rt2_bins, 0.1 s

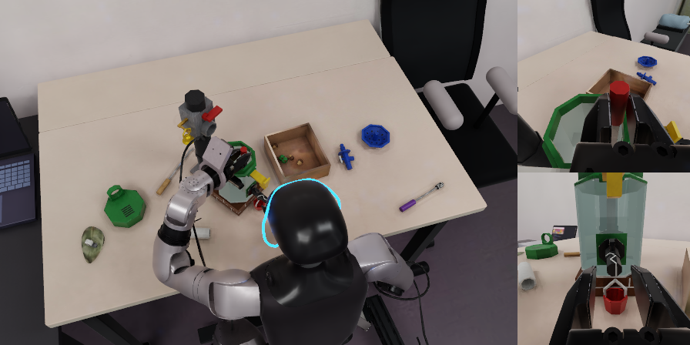R 259 -18 69, 81 55 20, 56 -83 1, 31. L 327 25 220, 54 -80 -26, -83 -56 0, 15. Camera -237 159 1067, 50 -15 -85, -29 -96 0

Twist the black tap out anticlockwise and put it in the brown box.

0 130 130 129 128 128 128 163 128 128 128 128 128 128 255
